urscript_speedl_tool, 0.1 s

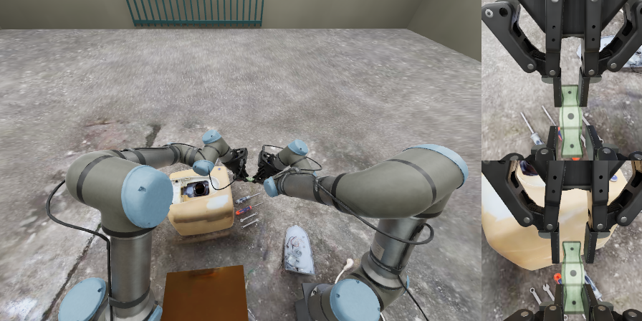R 101 819 585, -54 84 8, 14 0 99, 21. L 52 814 592, 54 84 -8, -14 -1 -99, 29. Camera 1191, 2 75 66, 100 -3 0

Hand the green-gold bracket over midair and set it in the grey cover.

speedl(in_tool([0.006, -0.001, -0.006, 0.00, 0.00, 0.00]), a=5) # right
rq_move(254) # right
speedl(in_tool([-0.001, 0.000, -0.005, -0.03, 0.03, -0.02]), a=5) # left
rq_move(131) # left
